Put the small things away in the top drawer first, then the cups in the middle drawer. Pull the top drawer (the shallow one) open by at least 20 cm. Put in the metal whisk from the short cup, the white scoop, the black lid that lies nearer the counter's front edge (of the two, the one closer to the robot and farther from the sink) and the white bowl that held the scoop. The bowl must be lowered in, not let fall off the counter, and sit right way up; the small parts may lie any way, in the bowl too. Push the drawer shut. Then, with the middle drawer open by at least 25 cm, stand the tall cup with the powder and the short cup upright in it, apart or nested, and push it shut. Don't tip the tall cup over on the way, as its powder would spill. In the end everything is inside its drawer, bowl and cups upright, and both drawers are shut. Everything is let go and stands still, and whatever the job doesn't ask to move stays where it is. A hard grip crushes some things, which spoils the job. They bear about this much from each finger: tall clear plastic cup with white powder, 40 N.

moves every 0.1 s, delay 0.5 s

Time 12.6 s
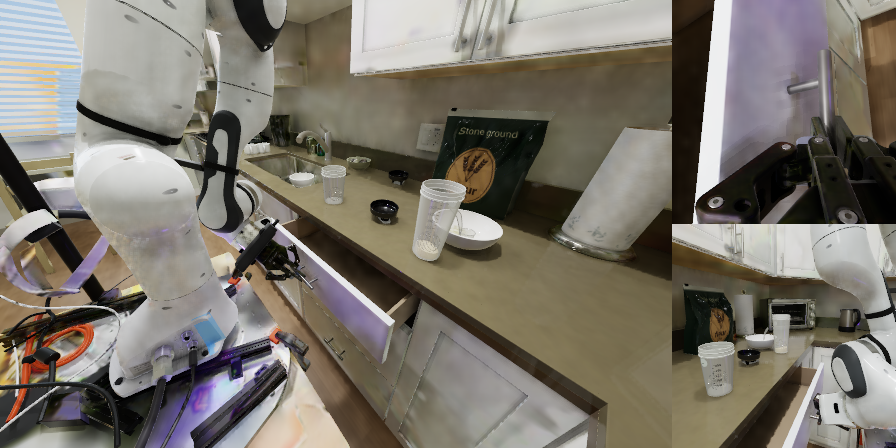C530 R475616372576563485440560447012e453459371

hold
R500499499
R500498499
hold
hold
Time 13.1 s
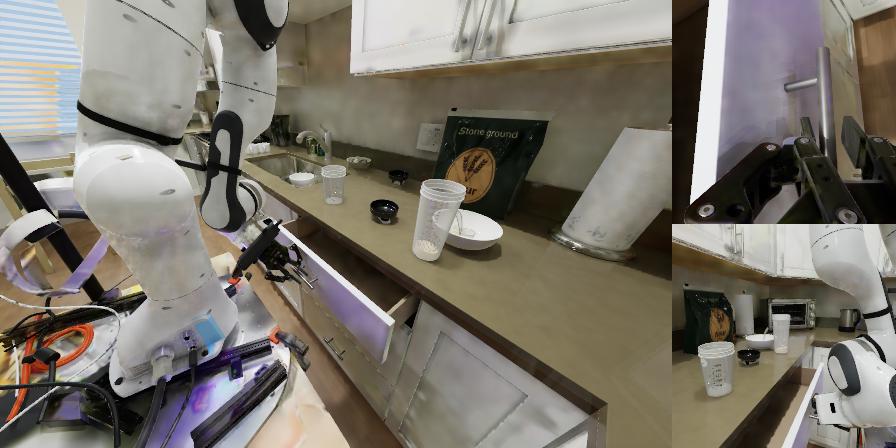C530 R475617372574565483437557446028e454459370

hold
hold
hold
hold
hold
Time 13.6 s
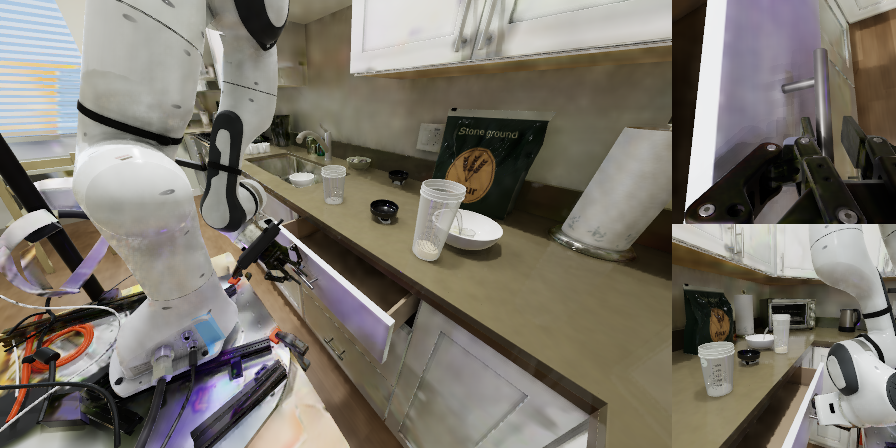C530 R475617371573566482437555445028e454459370

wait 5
R490491502
R481482505
R475465514497500500490
R474451522494499499490
R477439530491498499480
R480433533490498500489
R490441534493497503486
R499451535496496506495
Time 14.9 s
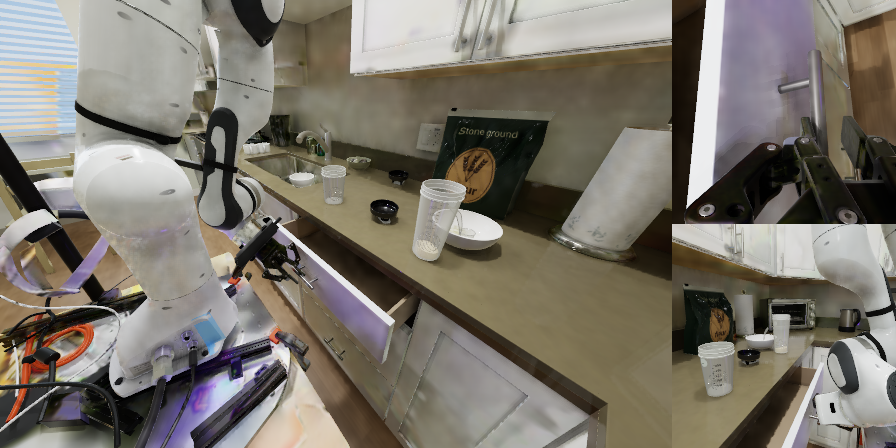C530 R473616371572566480435554446028e452458369

R512468533501495512495
R521481532504495516500
R530492530507495519500
R535498527508495521500
R532502522508496520500
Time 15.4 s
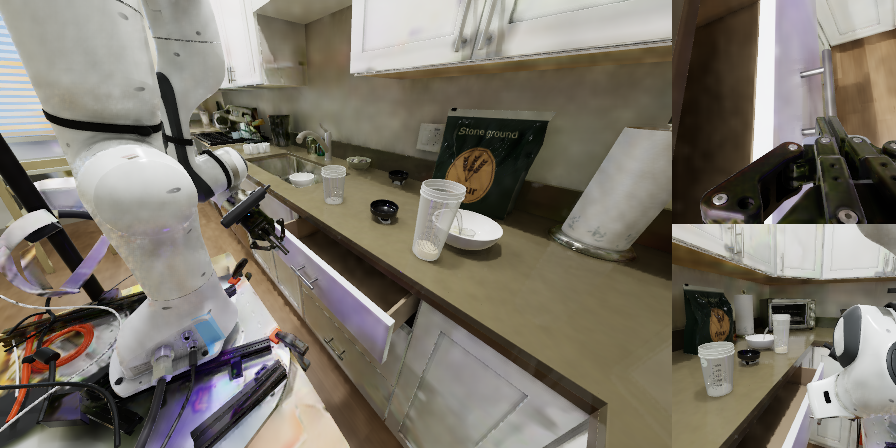C530 R463598380570565470433546441005e432446354

R528504519507496518500
R520512514504497513500
R515520511502498509500
R510528508500499506500
R508536506498499504500
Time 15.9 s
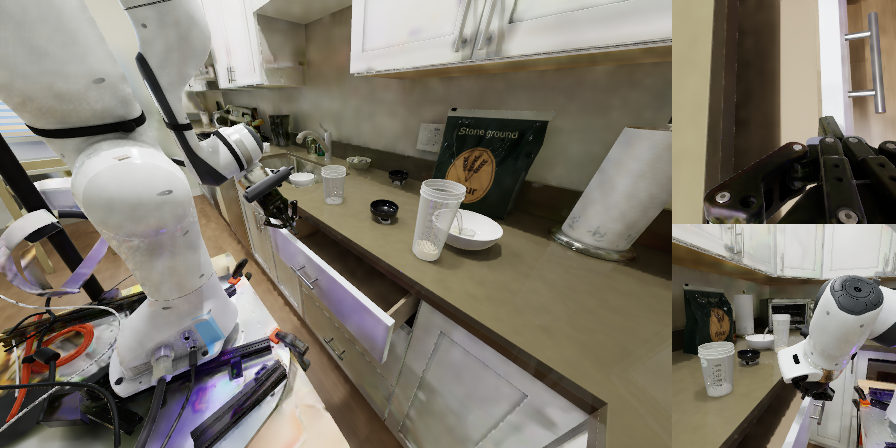C530 R470590395555581481429534439000e423442340

R505538504498501503500
R503538503499502503500
R498530499499503502500
R494522494499503501500
R491515491
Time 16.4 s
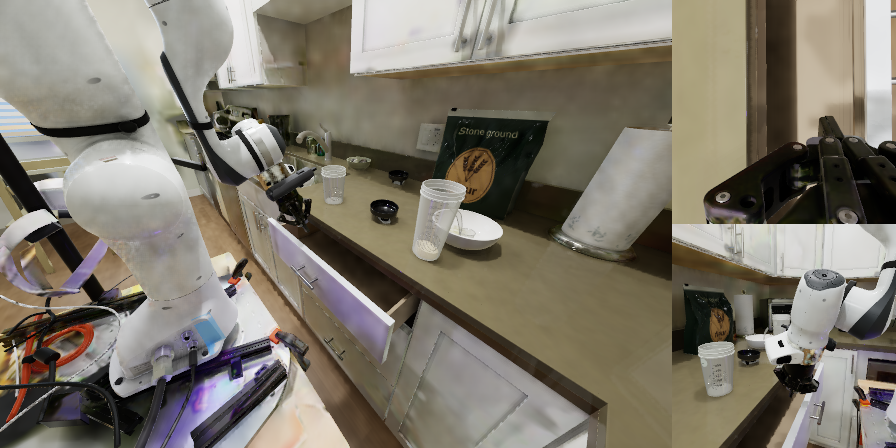C530 R476592400545589489428529438000e428442340

R489510488
R483508484
R477506480
R470504479496503500500
R462504476492505501500
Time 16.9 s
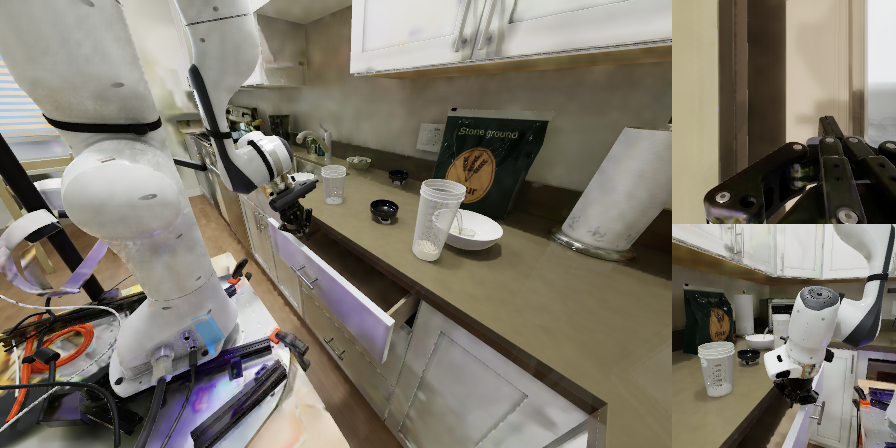C530 R475600400542590488427526437000e437444347

R454505472489506503500
R452506471487505503500
R456506471487505503500
R470506475490503501500
R476506478491502501500
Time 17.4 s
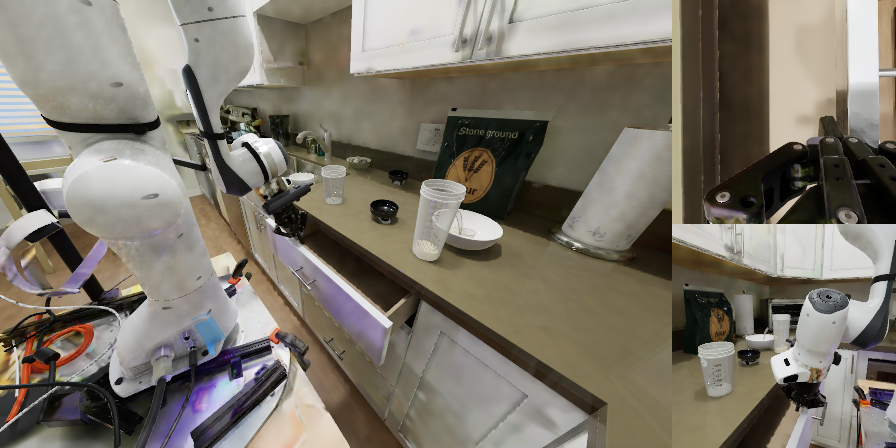C530 R471601397541590486425525438000e435444347

R481505480492502500500
R482504481492502500500
R482504482492502500500
R483505483493501501500
R484505484493501501500
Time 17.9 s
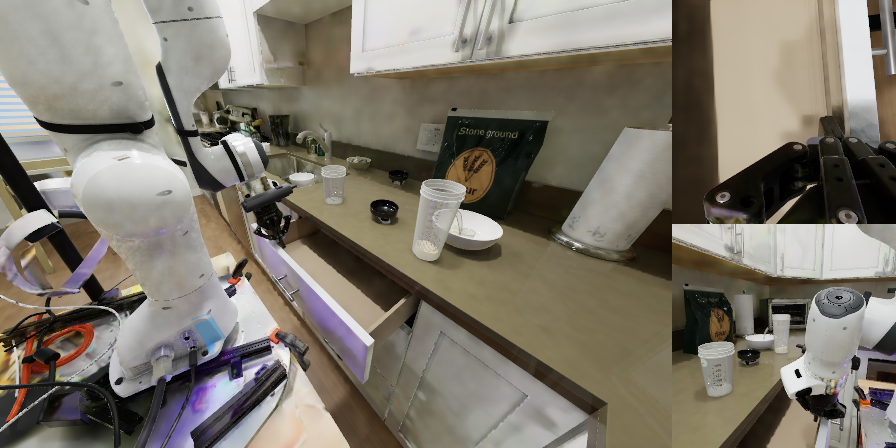C530 R457601391537590475421516441000e430443346

R485505484493501501500
R485505484493501500500
R484505485493501500500
R486505486494501500500
R488505488495501501500
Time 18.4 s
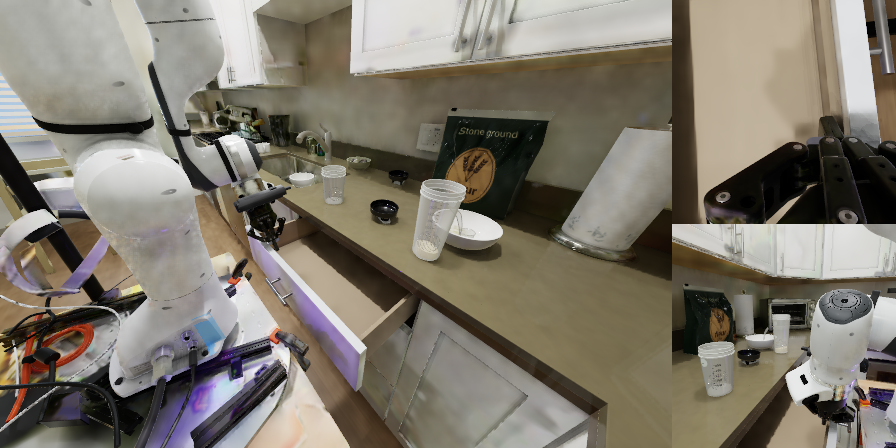C530 R452602388536589470420513442000e429443346

R491505489495501501500
R492505489495501500500
R493505490495501500500
R493505490495500500500
R493505490496501500500
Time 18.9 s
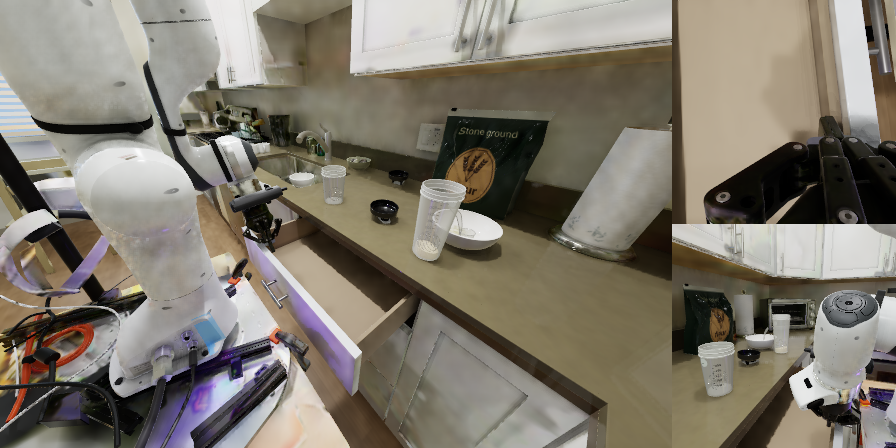C530 R450602386535588468419511442000e428443346

R495504492497501500500
R497504495
R498502498
hold
hold
